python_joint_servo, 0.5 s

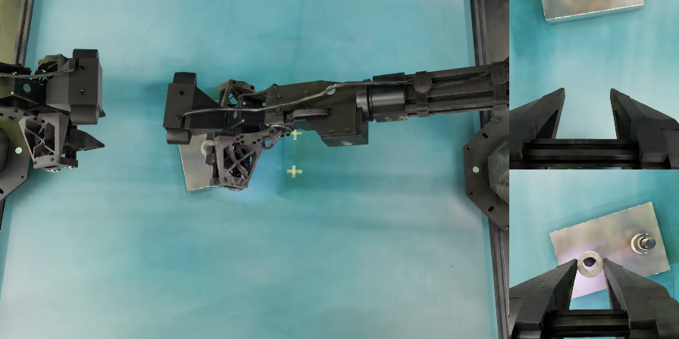R joints -1 21 5 1 36 0, 8 60 102, 1 46 -89, 100 -4 -1, 24. L joints 5 -35 58 0 42 0, 21 229 132, 3 -41 -91, -100 -9 1, 43. Camera -181 4 786, 22 -2 -97, 3 -100 3
right.servo_j([-0.023, 0.374, 0.079, 0.011, 0.635, 0.009])
right.gripper.move(0.024)
left.servo_j([0.094, -0.610, 1.009, -0.006, 0.728, -0.002])
left.gripper.move(0.043)

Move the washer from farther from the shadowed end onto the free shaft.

right.servo_j([-0.017, 0.388, 0.113, 0.010, 0.594, 0.016])
right.gripper.move(0.013)
